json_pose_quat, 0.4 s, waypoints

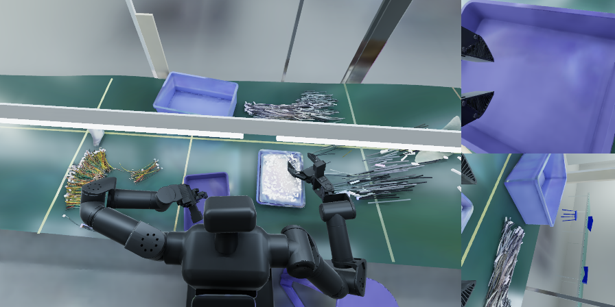R 490 -320 275, 86 41 -30, 44 -90 5, 108. L 305 162 101, 27 -19 -94, -39 87 -29, 39. Camera -110 -24 1345, 49 3 -87, 5 -100 -1
{"right": {"position": [0.490, -0.320, 0.275], "rotation": [0.115, -0.783, -0.197, -0.579], "gripper": 0.108}, "left": {"position": [0.305, 0.162, 0.101], "rotation": [0.113, -0.219, 0.961, -0.126], "gripper": 0.039}}

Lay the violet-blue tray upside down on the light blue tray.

{"left": {"position": [0.292, 0.245, 0.089], "rotation": [0.173, -0.095, 0.979, -0.058], "gripper": 0.040}}
